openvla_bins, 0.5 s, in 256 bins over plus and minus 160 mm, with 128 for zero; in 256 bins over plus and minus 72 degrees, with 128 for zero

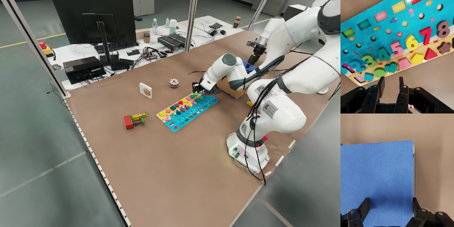R 641 -378 1251, -24 75 62, 71 -30 64, 80. L 177 -153 1045, -31 30 90, -92 13 -36, 31. Camera 752, 8 -66 -75

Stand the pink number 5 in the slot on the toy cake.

128 128 128 128 128 128 232 116 142 119 142 109 100 90
